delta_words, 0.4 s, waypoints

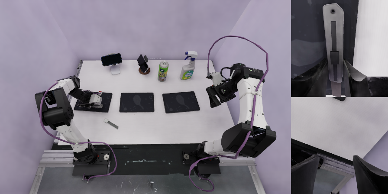R 382 645 355, -11 97 22, 89 0 45, 59. L -367 824 432, 37 93 1, -7 4 -100, 23. Camera 857, 0 86 52, 100 0 0

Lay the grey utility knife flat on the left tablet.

R right 0 tipaway 0 open 1 L right 1 down 6 near 6 tipnear 2 tipleft 1 close 23
